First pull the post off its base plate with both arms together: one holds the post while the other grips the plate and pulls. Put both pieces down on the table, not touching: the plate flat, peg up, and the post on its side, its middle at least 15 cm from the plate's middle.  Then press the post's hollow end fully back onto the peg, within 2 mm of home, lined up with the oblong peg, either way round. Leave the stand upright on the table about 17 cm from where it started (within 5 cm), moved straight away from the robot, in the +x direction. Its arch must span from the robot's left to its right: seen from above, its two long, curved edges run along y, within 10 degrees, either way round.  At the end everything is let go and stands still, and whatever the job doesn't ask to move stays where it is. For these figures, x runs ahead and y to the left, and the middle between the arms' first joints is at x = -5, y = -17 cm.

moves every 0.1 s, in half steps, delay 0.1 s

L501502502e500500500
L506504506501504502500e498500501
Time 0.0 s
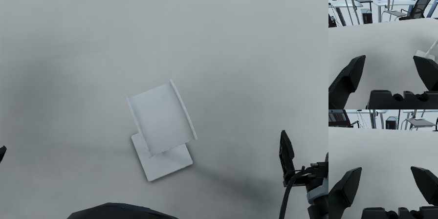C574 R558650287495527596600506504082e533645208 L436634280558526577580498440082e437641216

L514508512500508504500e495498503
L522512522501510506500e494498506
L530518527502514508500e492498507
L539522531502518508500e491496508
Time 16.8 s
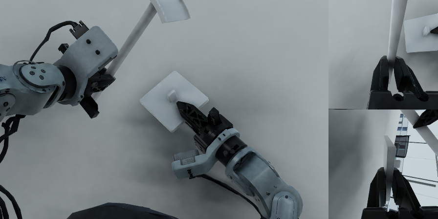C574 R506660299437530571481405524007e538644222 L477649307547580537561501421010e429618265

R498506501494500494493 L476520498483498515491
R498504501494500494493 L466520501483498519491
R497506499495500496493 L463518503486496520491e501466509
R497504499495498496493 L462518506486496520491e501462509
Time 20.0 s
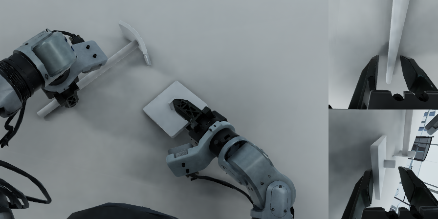C574 R506666298444554563466416541039e536643226 L452672305495599491559495420036e443606277

L498498504
hold
R508500490 L498494501
R514500485 L498490501
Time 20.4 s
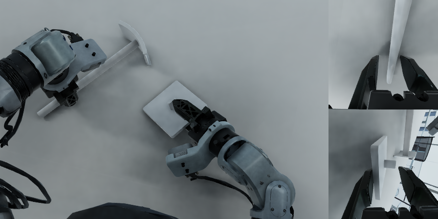C574 R506666298444555563465416542039e537643226 L452672305496600492560496420036e443606277

R517496481 L500486500
R516496484 L502488499
R515496482 L501490497
R513496483 L501490497
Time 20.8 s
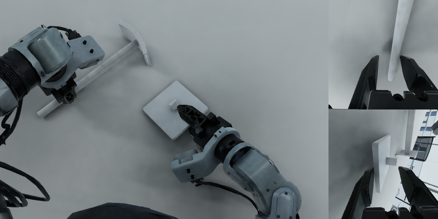C574 R508667295444555562465416542039e538643224 L452670306496600493561497421036e442604277

R513496483 L501488497
R512496486 L501488497
R512496486 L501490497
R512496488 L501492497
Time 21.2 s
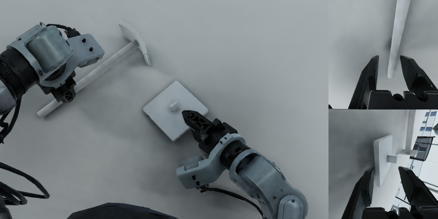C574 R510666293444555562465416542039e539644221 L452668306496600493561497420036e442603277

R512498488 L499492498
R510500489 L501492497
R509500488 L499492498
R507498491 L500494500
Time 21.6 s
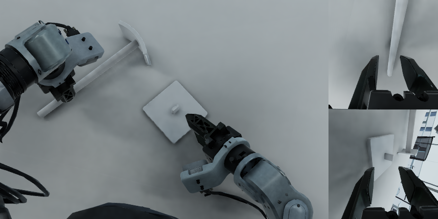C574 R512666291444555562465416542039e540644220 L452667306496600493561497421036e442603277

R510488489 L500490500
R512478486 L500486500
R512478486 L499486498e504480502
R508486490 L499492498e504484502
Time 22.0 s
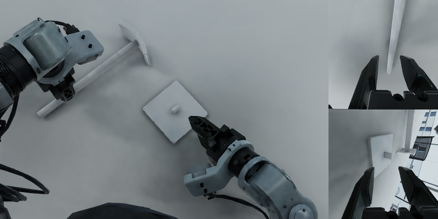C574 R513664290444555563465416542039e540644219 L452665306496600492561496421036e442602277

R506494494 L499500494
R504500495 L500504496
R504500495
R504500495
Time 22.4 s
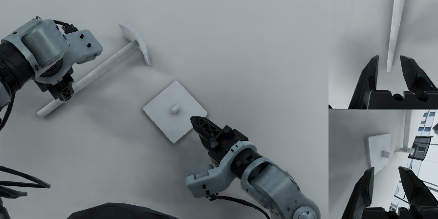C574 R513663289444554563465416542039e541644218 L452664305496600492561496421036e442600277

R504500495
hold
hold
hold
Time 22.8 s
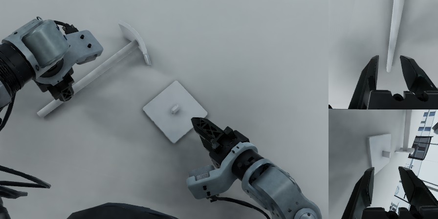C574 R514663289444554563466416542039e541644218 L452664305496600492561496421036e442600277

hold
L502510499
L502522499
L502522496
L502524499
L503528498
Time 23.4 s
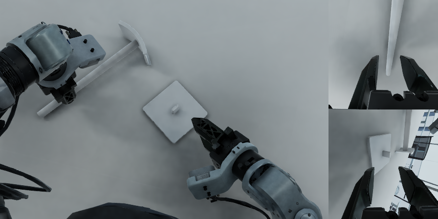C574 R514663289444554563466416542039e541644218 L452667305495600492560496420036e442602277

L501524497
L500518500500498500490
L498516501500498500490
L498512501500498500469
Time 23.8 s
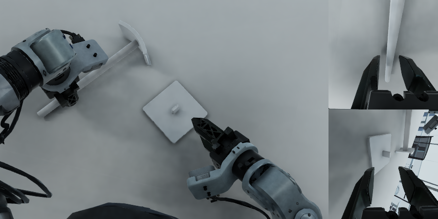C574 R514663289444554563466416542039e541644218 L453671304495600492560496420029e443604278

L497506499500500500473
L497502499500500500488
L497502499500500500491
L497502499500498500491
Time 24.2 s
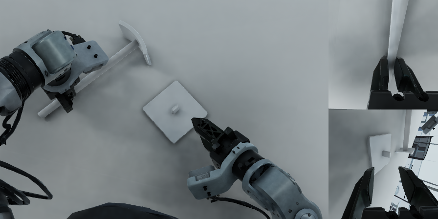C574 R514663289444554563466416542039e541644218 L453672304495600492560496420010e443604278

L497502499500498500491
L500490500
L502478499501500497491
L504468500
L509464499502500496491
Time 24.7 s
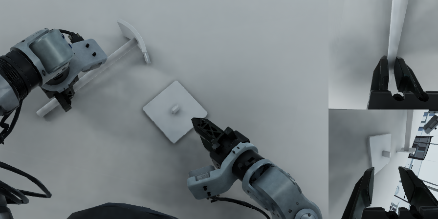C574 R514663289444554563466416542039e541644218 L452670305496600493560497420010e442603277

L512466500502500496491
L509464499502498496491
L520472502509500488491
L529478502516500479491
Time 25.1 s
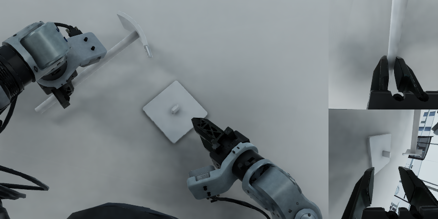C574 R514663289444554563466416542039e541644218 L454665305498600494560497420010e441600277

L534482503518500475491
L542482505520500474491
L545482506520500474491
L547484505522500473491
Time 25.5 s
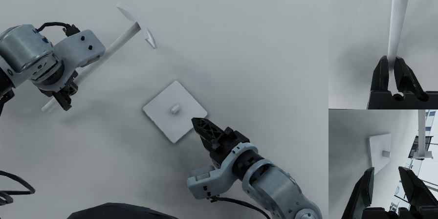C574 R514663289444554563466416542039e541644218 L458662305510599505561498421010e435600273

L546482508522502473491
L548482507522502473491e477492481
L546480508522502473491
L543484502519500473491
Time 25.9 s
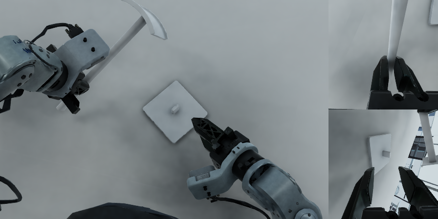C574 R514663289444554563466416542039e541644218 L464661306524596517561499421010e431600270

L544484504519500473491
L545482506520500472491
L534484506517500481491
L533482504515500482491
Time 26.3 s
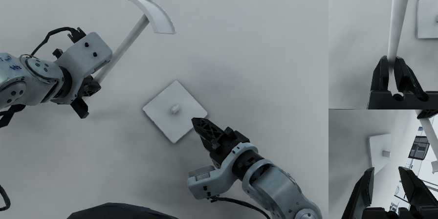C574 R514663289444554563466416542039e541644218 L470660306537589527561499421010e427600267

L536482507517500478491
L539480507520500474491
L542478508522500473491
L542476508524500474491
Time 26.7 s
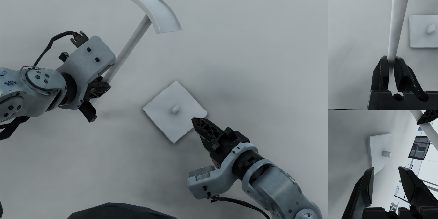C574 R514663289444554563466416542039e541644218 L476659307546581535562499421010e425601265

L540476509524500474491
L538474510524500474491
L538474510524500474491
L538474510524500474491
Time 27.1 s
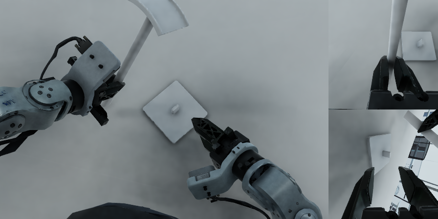C574 R514663289444554563466416542039e541644218 L482657307557569544562499422010e424603263

L538476510524500474491
L539476507524500474491
L538476505523500475491
L537476504523500475491
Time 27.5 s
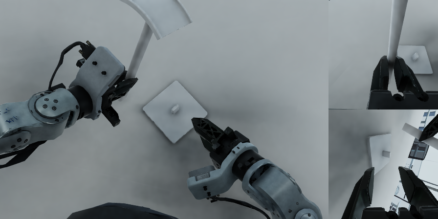C574 R514663289444554563466416542039e541644218 L488654309566554553563499422010e424606263

L537478504523500475491
L534478506525500476491
L533478504525500476491
L530480503524500477491
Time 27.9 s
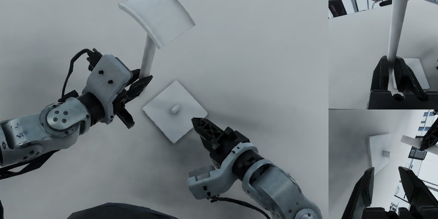C574 R514663289444554563466416542039e541644218 L495652310572537558563499422010e426612263

L528482500522500478491
L519484501517498485491
L513488495511500491491
L513492490505500497491
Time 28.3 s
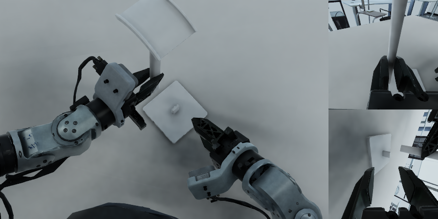C574 R514663289444554563466416542039e541644218 L500650310575523562564500423010e428618263

L517496485
L518496483e503516494
L518496483e503516494
L515492486503502498491
